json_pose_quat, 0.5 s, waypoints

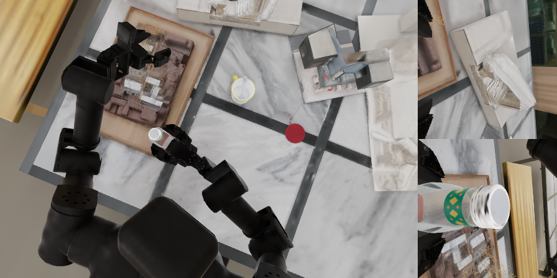R 275 203 210, 16 85 -50, 98 -19 0, 57. L 596 320 263, 80 -26 -54, -29 -96 3, 82. Camera 239 -10 1115, 11 5 -99, 37 -93 0
{"right": {"position": [0.275, 0.203, 0.210], "rotation": [0.317, -0.667, -0.553, -0.387], "gripper": 0.057}, "left": {"position": [0.596, 0.320, 0.263], "rotation": [0.082, 0.870, -0.124, 0.470], "gripper": 0.082}}

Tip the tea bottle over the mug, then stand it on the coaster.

{"right": {"position": [0.362, 0.169, 0.207], "rotation": [0.317, -0.776, -0.367, -0.404], "gripper": 0.017}}
